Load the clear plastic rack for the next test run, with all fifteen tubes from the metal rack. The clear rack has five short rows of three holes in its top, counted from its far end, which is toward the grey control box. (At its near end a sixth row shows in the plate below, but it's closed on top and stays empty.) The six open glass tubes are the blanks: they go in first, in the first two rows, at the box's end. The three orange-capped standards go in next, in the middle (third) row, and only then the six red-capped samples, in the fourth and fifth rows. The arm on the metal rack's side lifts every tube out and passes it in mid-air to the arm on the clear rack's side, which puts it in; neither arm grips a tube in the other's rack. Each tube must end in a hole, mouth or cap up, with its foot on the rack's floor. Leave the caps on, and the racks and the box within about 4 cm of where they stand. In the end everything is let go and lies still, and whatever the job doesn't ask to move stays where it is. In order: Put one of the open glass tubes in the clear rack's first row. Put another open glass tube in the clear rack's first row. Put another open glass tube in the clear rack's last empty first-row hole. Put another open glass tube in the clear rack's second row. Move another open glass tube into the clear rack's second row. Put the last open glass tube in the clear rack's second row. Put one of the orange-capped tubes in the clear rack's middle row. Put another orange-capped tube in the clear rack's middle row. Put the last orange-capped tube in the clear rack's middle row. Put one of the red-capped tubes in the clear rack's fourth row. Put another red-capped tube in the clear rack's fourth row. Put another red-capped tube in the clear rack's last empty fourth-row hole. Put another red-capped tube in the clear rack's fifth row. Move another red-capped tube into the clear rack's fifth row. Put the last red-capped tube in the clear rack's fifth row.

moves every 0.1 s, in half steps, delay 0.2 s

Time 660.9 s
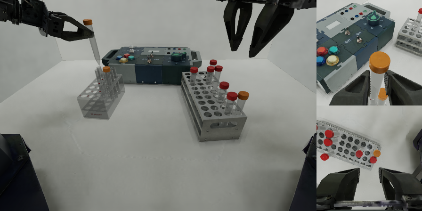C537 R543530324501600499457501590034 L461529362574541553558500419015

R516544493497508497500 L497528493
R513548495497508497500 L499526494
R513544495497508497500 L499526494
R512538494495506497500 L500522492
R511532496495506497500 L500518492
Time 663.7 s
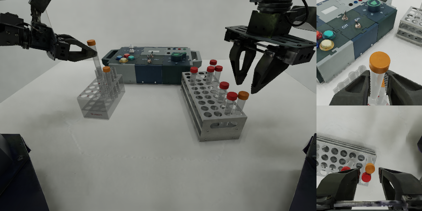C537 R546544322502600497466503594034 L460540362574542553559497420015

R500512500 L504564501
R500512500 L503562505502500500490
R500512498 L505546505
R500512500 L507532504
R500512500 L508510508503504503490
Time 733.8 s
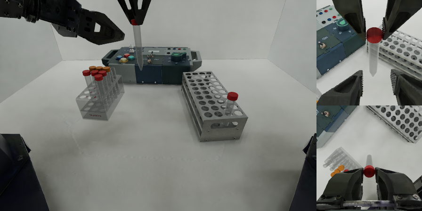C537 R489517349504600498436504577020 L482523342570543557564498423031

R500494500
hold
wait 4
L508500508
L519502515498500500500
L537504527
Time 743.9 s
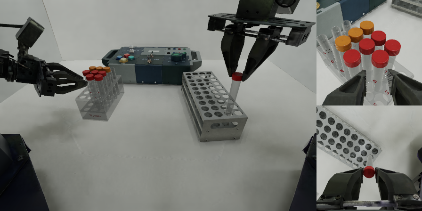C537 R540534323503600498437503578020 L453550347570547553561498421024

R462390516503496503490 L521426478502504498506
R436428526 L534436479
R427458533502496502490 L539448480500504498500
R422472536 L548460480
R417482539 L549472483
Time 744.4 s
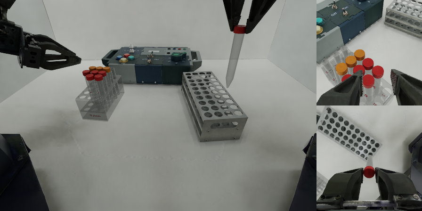C537 R532515327503600498436503577020 L458532343572545553560500420031

R413486540 L556476480498502498500
R432488529 L540484487
R432486529 L537488490499498496500
R425486534 L539488492499494496500
R413486538 L548486488
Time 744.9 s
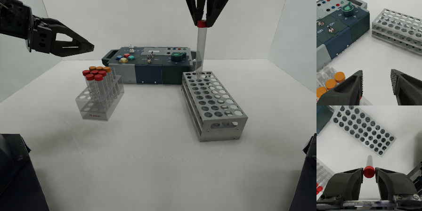C537 R520515333504600498436504577020 L467527341573544553559501419031

R433486526 L535490490
R432484528503500505490 L529490498498494498500
R423482532 L527488506498492498500
R421484533 L532486505498494498500
R433482524503498505490 L525488508498494498500
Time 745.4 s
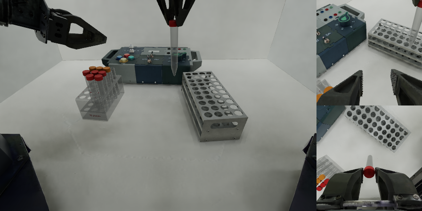C537 R505516342504600497437505577020 L476523339572542555561501420031

R443480518503498505490 L519494515498494498500
R449480517503498505490 L514498518496494499500
R452482514503498505490 L514504518
R457480511503498505490 L512504517
R462478506505498507490 L511504515
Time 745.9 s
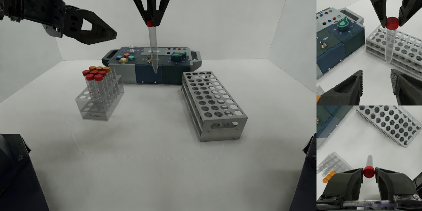C537 R496517347505600497437506577020 L480522340571541557563499422031

R469478503505498507490 L509504514498498502500
R469478503503498507490 L507504514
R468478505503498505490 L507504514498498502500
R470480503503498505490 L507504514
R471478502505496505490 L508504512
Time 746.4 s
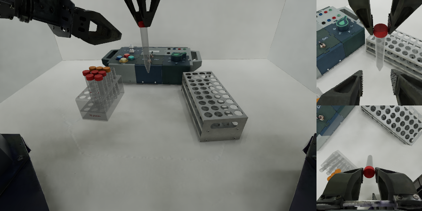C537 R492518348505600496437506578020 L481522341571542557563499423031

R476476499505496505490 L506502510
R482474498505498505490 L506500510
R484474496505498507490 L504500509
R484474496505498507490 L505502507
R486474497505498507490 L502500509
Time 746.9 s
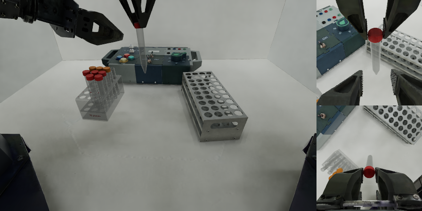C537 R491518349506600496437506577020 L482523341570542557564498423031

R487474495505498507490 L501500504
R489478495503498505490 L501500504
R492480498
R496484499
R500488500
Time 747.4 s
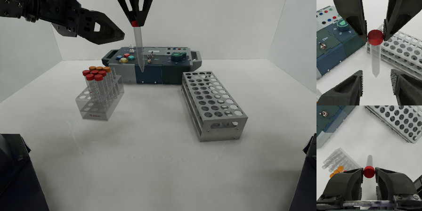C537 R489517349504600497436505577020 L482523342570543557564498423031

R500492500
hold
hold
hold
hold
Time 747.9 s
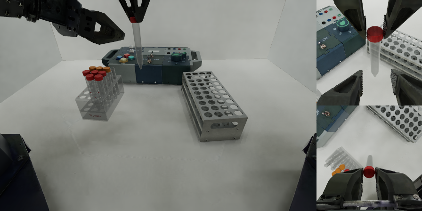C537 R489515349503600498436504577020 L482523343570543557564498423031

L509502506496498499500
L517504514493498496500
L537504525493502496500
L550504534495502497500
L548500532
L537500525
L519498515500500498477
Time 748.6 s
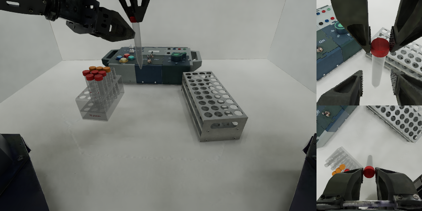C537 R489515349503600498436504577020 L489524348571544555564493423031

L509500504500500500477
L504498499500500500486
L502498498502500500494
L500498500502500500494
L500498498500500500494
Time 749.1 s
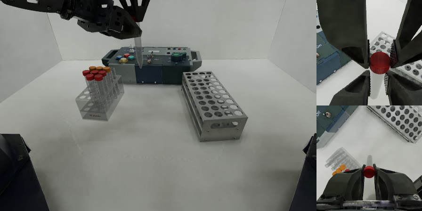C537 R489515349503600498436503577020 L492524350571544555564493424015

R498500498500500502515
R500502498500500500515
R500504498500500500511
R502504500
hold
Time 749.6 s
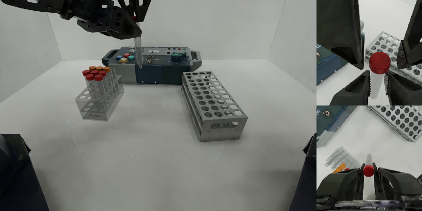C537 R489515348503600498436503577033 L492524350570544555564493424015

R502504500
R504502501
R506498501 L495498497
R505496503 L489498495502500498490
R510488510502502500500 L474504498502496500490
R517482516 L461510501500492500490
R532478520 L436512504500490502490
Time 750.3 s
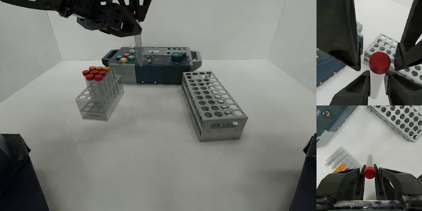C537 R489515349503600498436503577033 L491522349571542556564493423015

R546482523 L419510506500492502490
R546488523 L418510508500492502490
R554496514 L422508501
R560500506 L422508490500502502490
R567500501 L413506493
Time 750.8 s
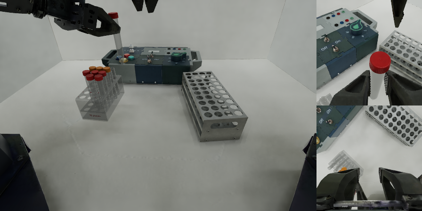C537 R497511351502600499437502577034 L476522351569541560567495426015

R548500505 L438508492
R557504503 L441508491500504502490
R570506500 L437508490500510502490
R574502499 L425504495498506500490
R580504500 L435518497500506500490
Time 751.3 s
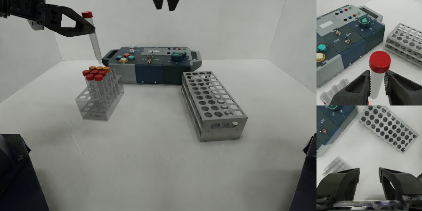C537 R508510349502600499436502577034 L463522350570541558565497424015

R577506497 L451530497502508500490
R568504497 L466534498502506498490
R551506499 L480536499
R538508503 L490538498
R530510503 L497536497
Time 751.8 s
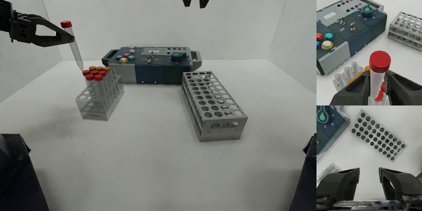C537 R522509348501600500437501577034 L453527350573541554560499420015

R526512504 L499534494495498497490
R524510503 L499530494495498497490
R519510504 L497526493497496497490
R515510506 L499524494
R515512506497500497500 L497524493
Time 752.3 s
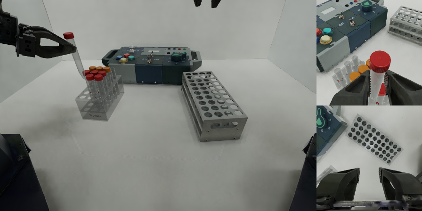C537 R526509347501600500437501577034 L452532350574541554559499419015

R515512506 L497524495
R515512507 L497522495
R511510507 L497516495
R509508506 L499512494
R507510506 L499508494
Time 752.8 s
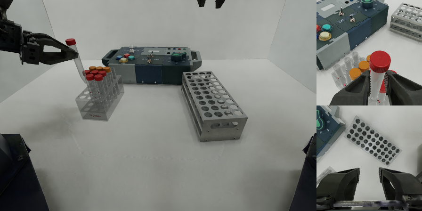C537 R528509348502600499437501577034 L452535350574541554560499420014

R507510506 L500508492
R507510506 L500508492
R505510503 L500508492
R503508503 L499506494
R502508502 L499504496
